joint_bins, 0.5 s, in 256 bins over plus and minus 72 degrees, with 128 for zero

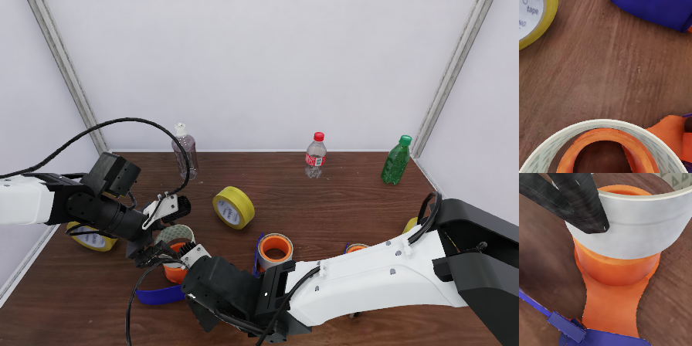R joints 76 125 81 0 22 20, 192 122 50, 52 55 -65, 73 -68 0, 43. L joints -25 86 49 -25 29 41, 269 189 93, 17 -61 -78, -96 -28 2, 78. Camera -80 6 575, 77 0 -63, 0 -100 0

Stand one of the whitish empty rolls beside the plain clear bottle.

128 128 128 128 128 128 180 131 137 151 119 118 114 198
